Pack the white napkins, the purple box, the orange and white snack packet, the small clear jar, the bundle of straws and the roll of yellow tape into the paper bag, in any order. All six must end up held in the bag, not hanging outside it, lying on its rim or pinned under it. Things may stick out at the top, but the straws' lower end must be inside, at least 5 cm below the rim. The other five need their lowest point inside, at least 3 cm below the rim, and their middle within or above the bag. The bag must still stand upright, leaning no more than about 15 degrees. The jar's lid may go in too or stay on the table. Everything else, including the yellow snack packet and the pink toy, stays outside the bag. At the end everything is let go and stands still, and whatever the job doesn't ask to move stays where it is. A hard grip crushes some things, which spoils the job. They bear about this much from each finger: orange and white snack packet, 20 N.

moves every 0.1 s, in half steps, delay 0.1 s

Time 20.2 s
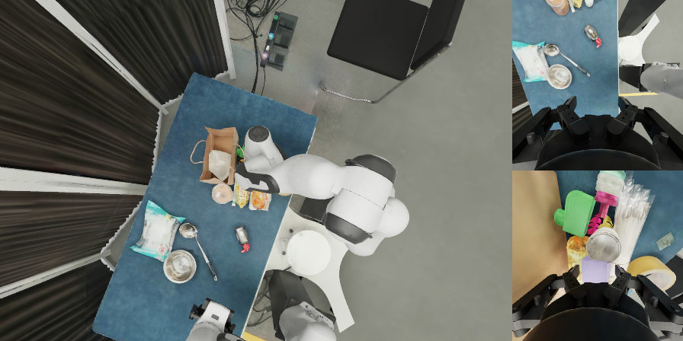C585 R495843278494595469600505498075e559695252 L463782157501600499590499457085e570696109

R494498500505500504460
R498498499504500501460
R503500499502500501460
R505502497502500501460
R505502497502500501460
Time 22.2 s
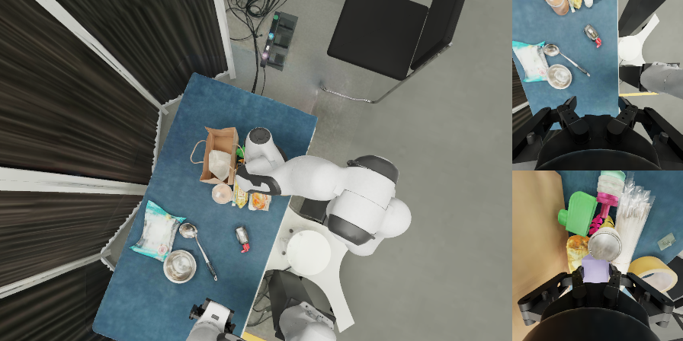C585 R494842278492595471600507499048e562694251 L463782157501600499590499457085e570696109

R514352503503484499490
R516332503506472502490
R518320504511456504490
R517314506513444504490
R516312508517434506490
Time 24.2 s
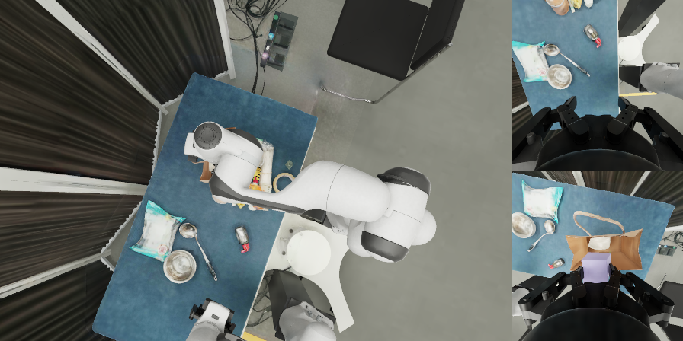C585 R468778287499600496515504599047e577689243 L463782157501600499590499457085e570696109

R481488525507494498490
R484488522507498498490
R486488523507498498490
R487490521507500498490
R490492518505500497490
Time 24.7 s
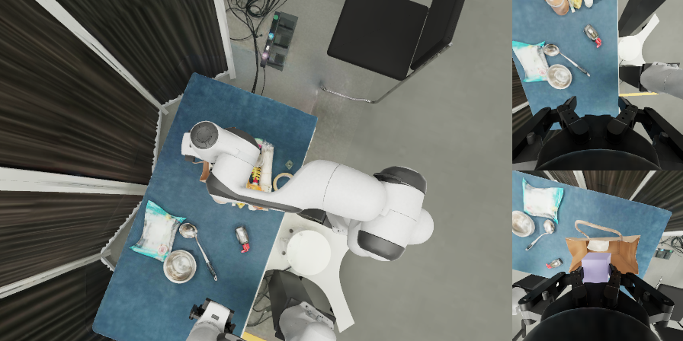C585 R466778288499600498511502599047e575690244 L463782157501600499590499457085e570696109

R492496512
R498500506
hold
R505500497
R505498497
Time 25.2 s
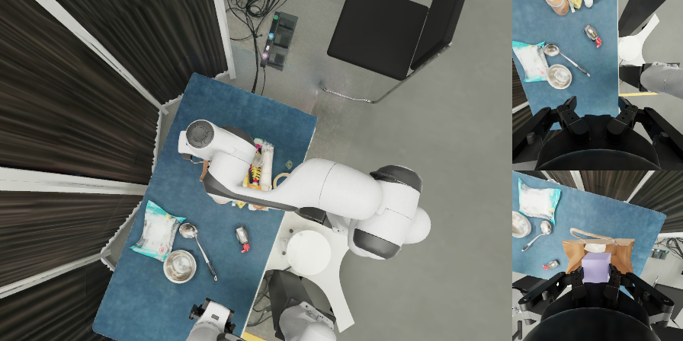C585 R464777291499600500511500599047e573690244 L463782157501600499590499457085e570696109

R503498497
R503498499
hold
hold
hold
hold
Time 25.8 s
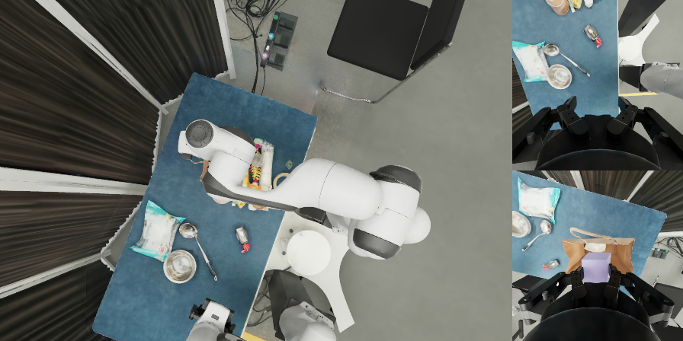C585 R464777291500600500511500599047e573690244 L463782157501600499590499457085e570696109

hold
R503516497
R503534497498500499490
R506572494494500498490
R504608493491500497490
R503630492489500496490
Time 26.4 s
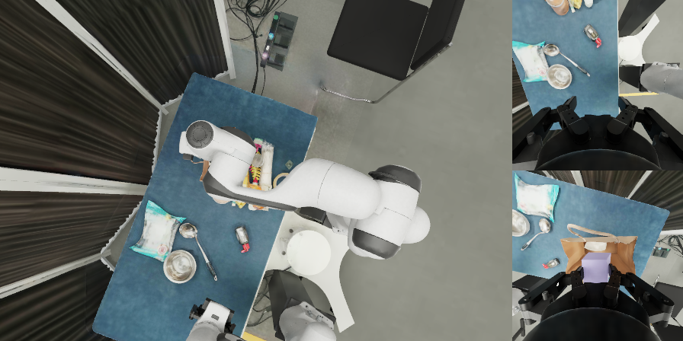C585 R466781290502600499512501599047e571690245 L463782157501600499590499457085e570696109

R499638489486500497490
R498628487485500499490
R496614486485498501490
R498598487487498502490
R498586487487498502490
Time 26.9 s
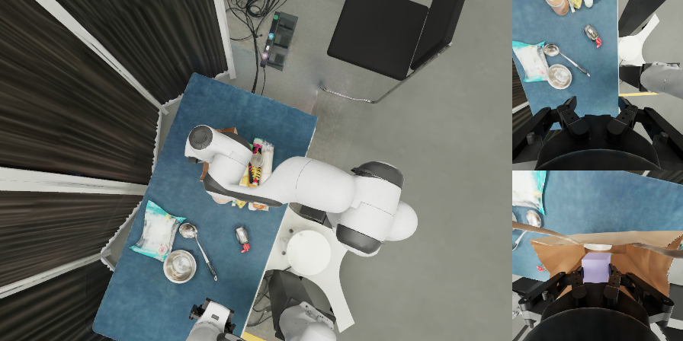C585 R467803288507599493514506599047e563693247 L463782157501600499590499457085e570696109

R498580487487498502490
R498578487487498502490
R497566489489498503490
R495556490491498503490
R494540494492498506490
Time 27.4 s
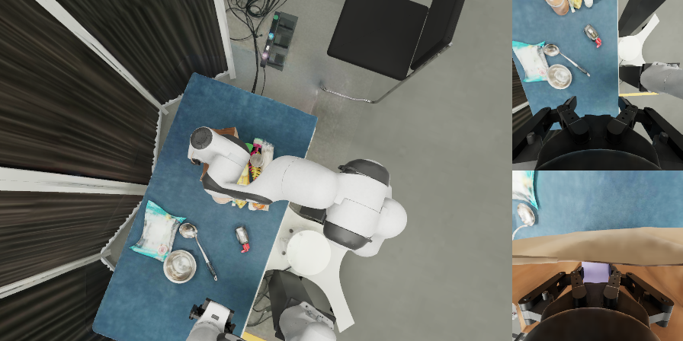C585 R468816285511599488515510598047e557696249 L463782157501600499590499457085e570696109

R493526496494498506490
R493518496494496506490
R493514496494496506490
R493516496493496508514
R493518496493498508510
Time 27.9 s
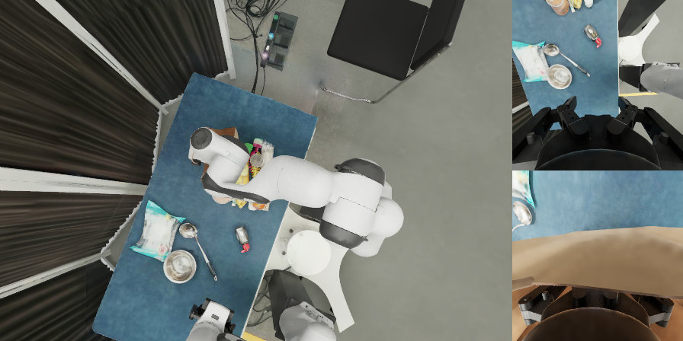C585 R468818285512599487515511598047e555697249 L463782157501600499590499457085e570696109

R492518497494498506510
R494516498496498507505
R494514498496498507500
R494512498496498507500
R494512498496498507500
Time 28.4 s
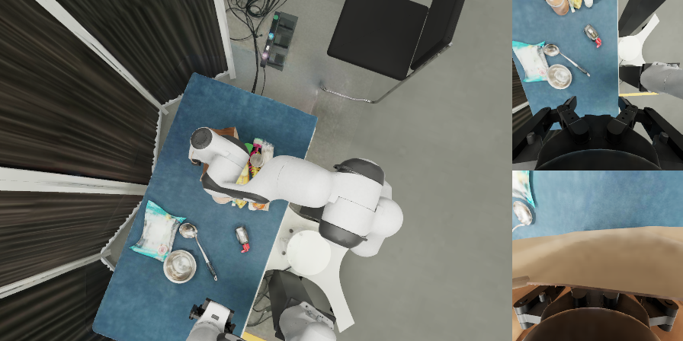C585 R468819285511598487515512598057e554697249 L463782157501600499590499457085e570696109

R496512499496498507500
R498510499
R501506498
hold
hold
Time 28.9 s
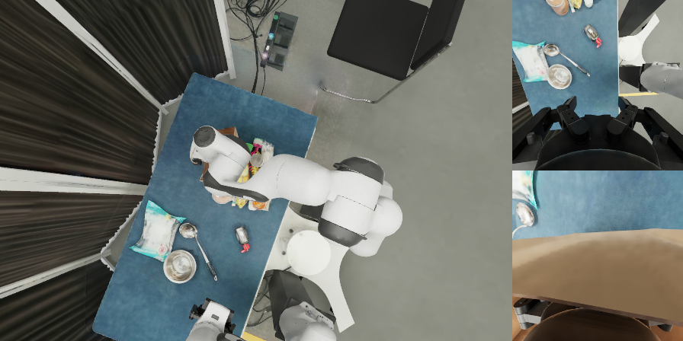C585 R467821285508598485513514598057e554697250 L463782157501600499590499457085e570696109

R499496497
hold
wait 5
R498476506502500501500
R497458509506500502500
R496422518509500505500
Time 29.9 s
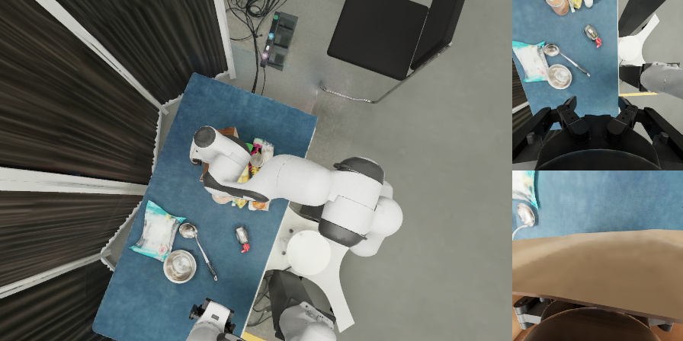C585 R467820285508599485513514598057e555697250 L463782157501600499590499457085e570696109

R498392525513500506500
R503364528517504506500
R508346528520508504500
R522336522519522500500
R532334517520532498500
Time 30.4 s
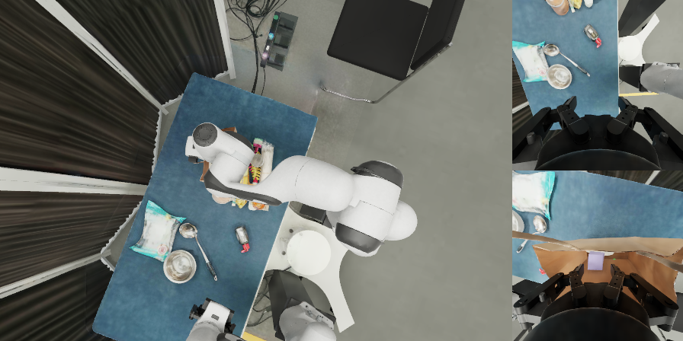C585 R464800288500600491513508599057e565692247 L463782157501600499590499457085e570696109

R565372515514550496518
R590410513508564494518
R616454513503576491515
R632484514501580490506
R639502512499582489500
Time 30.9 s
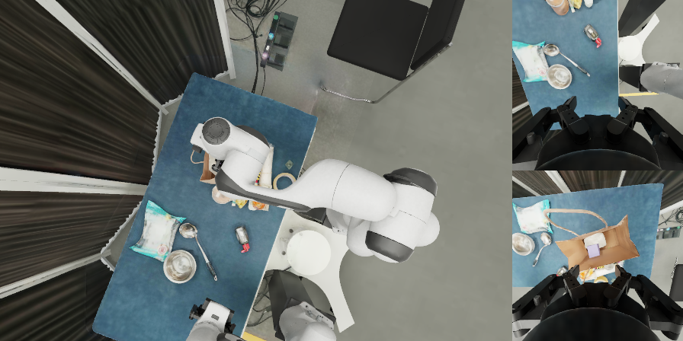C585 R474779290498600496544505590075e581689242 L463782157501600499590499457085e570696109

R639508508499582491500
R631520506499582491500
R623532505501582492500
R602564504503582492500
R581592504504582493500
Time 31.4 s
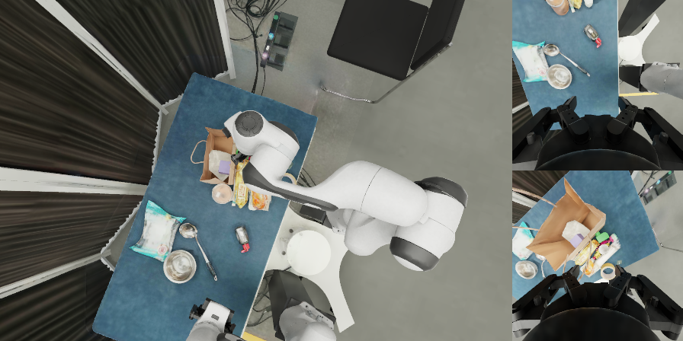C585 R495781291499600493582505557075e595688238 L463782157501600499590499457085e570696109

R547630505508576494500
R522656505511570493500
R503668503511562493500
R492672506509558492500
R489654509509550492500
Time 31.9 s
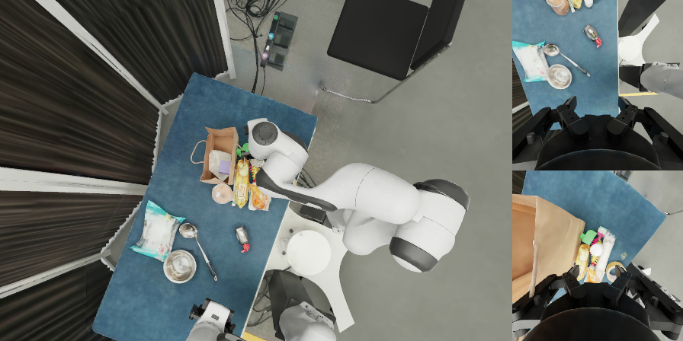C585 R501804291497600496599504517075e594688238 L463782157501600499590499457085e570696109

R486634510507544492500
R488598511506532494500
R490570511506524496500
R492540512504514495500
R494522511503510497500
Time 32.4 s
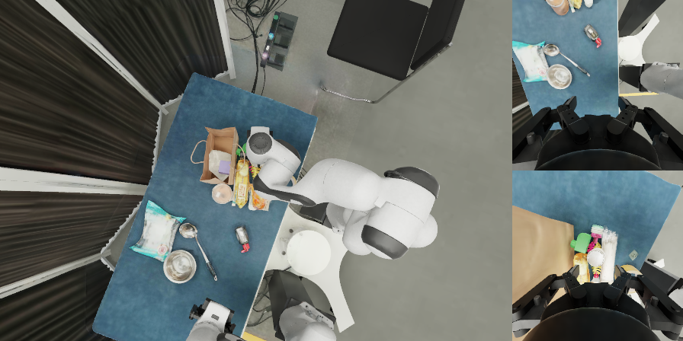C585 R499824291498600498600501495075e579689244 L463782157501600499590499457085e570696109

R497510509503506497500
R495506509503504497500
R496506507503504497500
R496506507503504497500
R496506507
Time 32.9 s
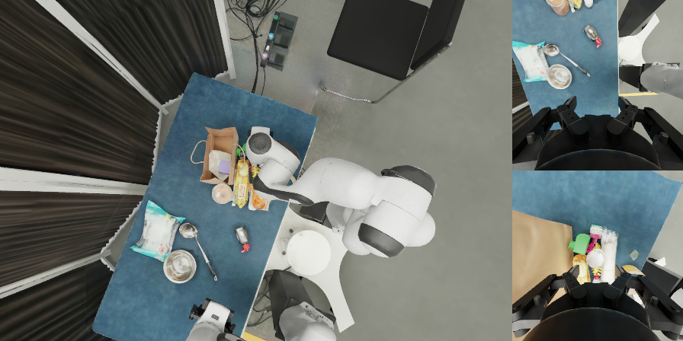C585 R500825292499600499600501492075e578689245 L463782157501600499590499457085e570696109

R496506507
R496504505
R499502504
R499500502
hold
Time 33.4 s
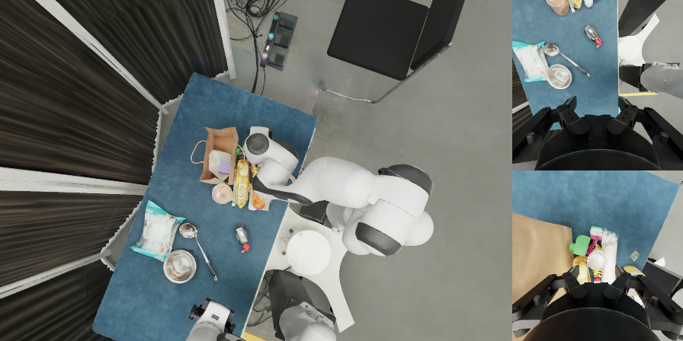C585 R499826292500600500600500491075e576689246 L463782157501600499590499457085e570696109

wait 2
R499518497
R496536494
R494558494
R494574492
R498582493
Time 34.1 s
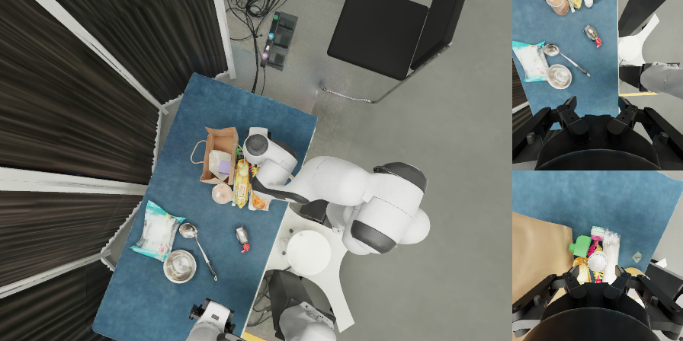C585 R498830293500600501600500492075e573690247 L463782157501600499590499457085e570696109

R500582494
R500570494
R499558496
R499536496
R497518497
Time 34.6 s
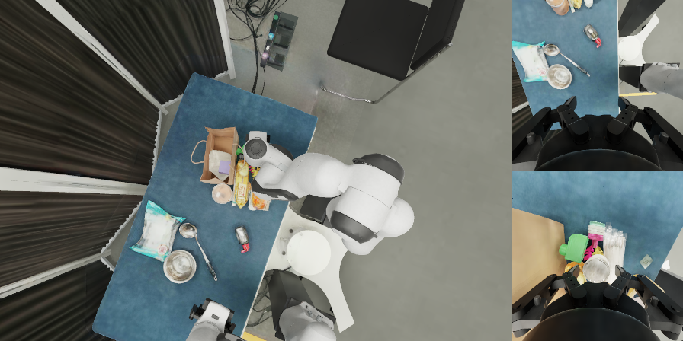C585 R498843292501600501600499492075e562694252 L463782157501600499590499457085e570696109

R494506498
R494500498
R494496498499502502460
R496494499499500502460
R499496497499500502460
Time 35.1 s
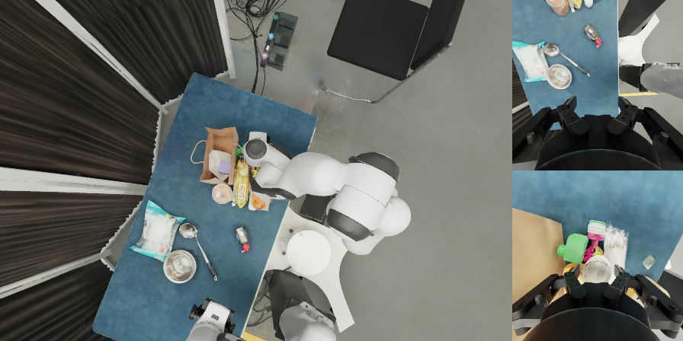C585 R498845292501600501600500491067e561695253 L463782157501600499590499457085e570696109

R499496497499500502460
R501498496498498499460
R501498496500498500460
R503498497500498500460
R503498497500498500460
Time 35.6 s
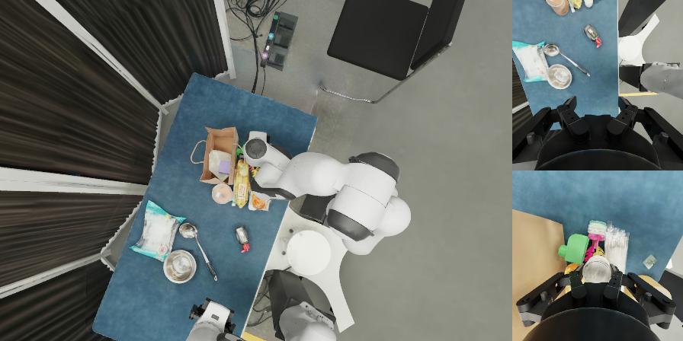C585 R498844292500600500600500491051e561695253 L463782157501600499590499457085e570696109

R503498497
R503498497
R503498497
R503498497
R504498499
R504498499
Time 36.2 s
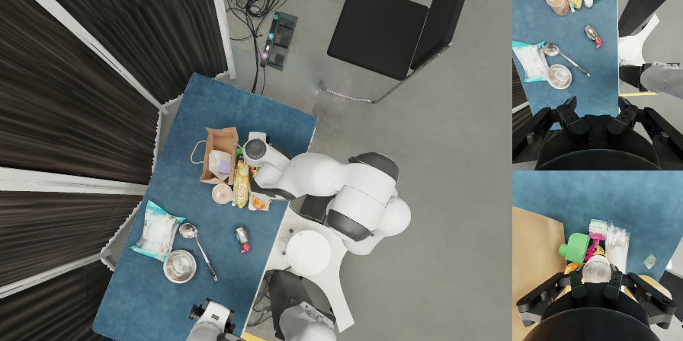C585 R497844292500600500600500491051e561695253 L463782157501600499590499457085e570696109

R504498501
R504496501
R506476500
R507456498
R511418497500496500490
R516386497498494499490
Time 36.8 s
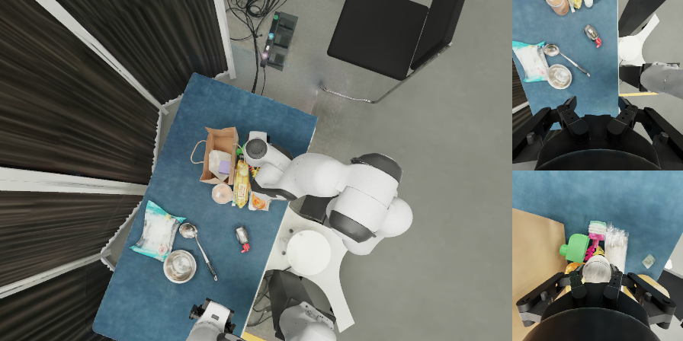C585 R498842292500600500600500491051e564694252 L463782157501600499590499457085e570696109

R518356497500480500490
R520336496500466500490
R520326496503448499490
R520322498503434499490
R516320503505426497490
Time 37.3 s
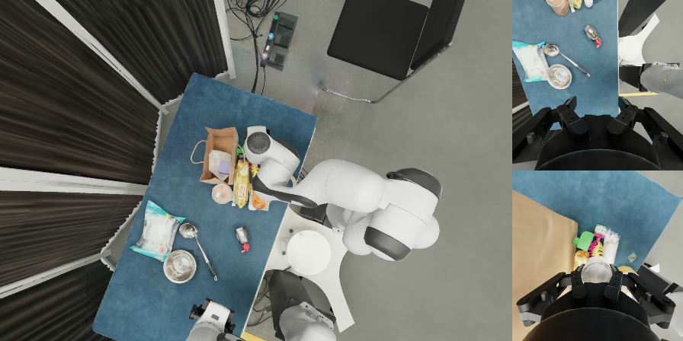C585 R499817291499600498600501510051e583689242 L463782157501600499590499457085e570696109

R515322507505422497490
R504336512505422497490
R497350516506422496490
R473380518506422496490
R453404522506422494490
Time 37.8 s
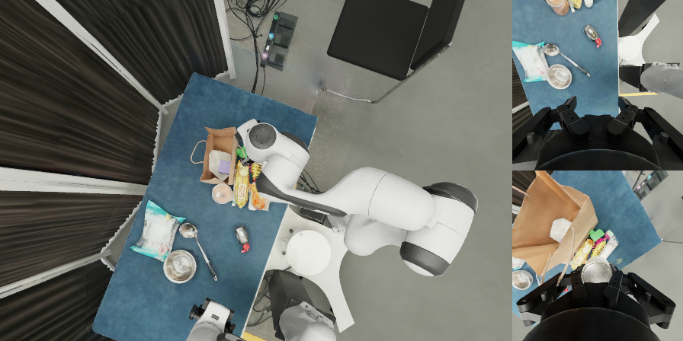C585 R499787289497600497583504556051e600689235 L463782157501600499590499457085e570696109

R422440525507424492490
R400466528507424492490
R377494533508424490490
R364510535508424490490
R368518534506434489490
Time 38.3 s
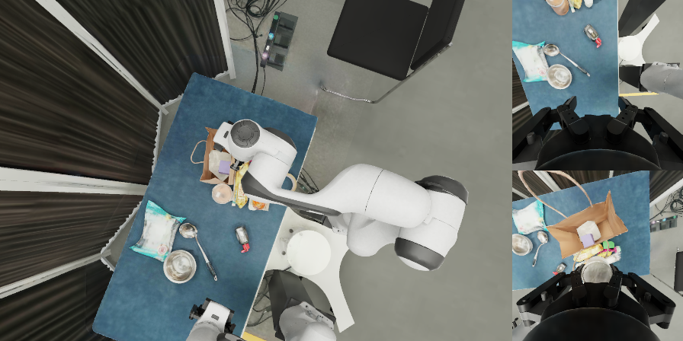C585 R485775289495600498545504589051e595688239 L463782157501600499590499457085e570696109

R375518532505442491490
R401514530503458492490
R425508528502470494490
R454504525502484494490
R474498521502494494490
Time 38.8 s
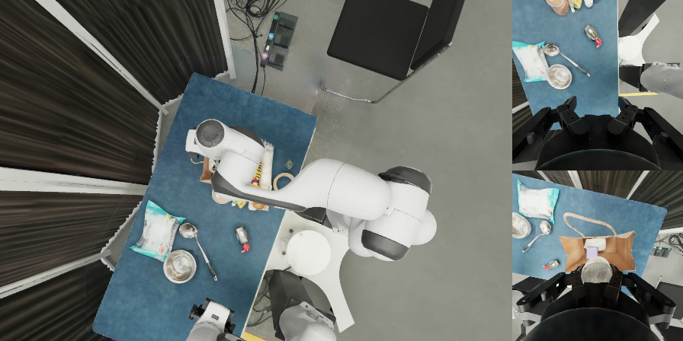C585 R468779291498600499514501599051e577689244 L463782157501600499590499457085e570696109

R486496516
R491496514
R491498514
R493500515
R494500513
